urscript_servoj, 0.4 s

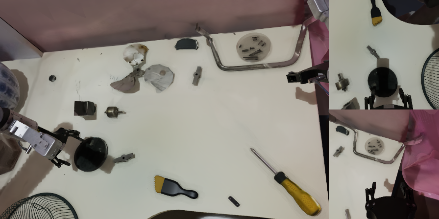R joints 36 71 -46 -102 81 49 -10, 492 -312 128, 54 20 -82, 35 -94 0, 69. L joints -43 78 63 -111 -1 8 -72, 285 298 75, -9 -25 -97, -94 33 0, 69. Camera 156 -195 700, 36 32 -87, 13 -95 -29
servoj([0.6364, 1.2459, -0.7953, -1.7822, 1.4197, 0.8614, -0.1748]) # right
rq_move(0) # right
servoj([-0.7550, 1.3589, 1.0979, -1.9388, -0.0153, 0.1452, -1.2611]) # left
rq_move(3) # left

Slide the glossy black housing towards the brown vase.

servoj([-0.7739, 1.3213, 1.0906, -1.9093, -0.0174, 0.1840, -1.2801]) # left
rq_move(0) # left
